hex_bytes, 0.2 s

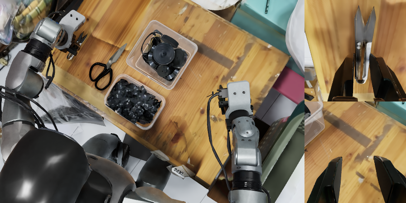R 138 792 92, -8 66 75, 99 0 11, 38. L -329 892 240, 6 100 2, 84 -4 -54, 18. Camera 905, -9 99 7, 100 9 0

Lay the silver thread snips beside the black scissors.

80080080080080080084E7FA7FE7FB8007F9806847
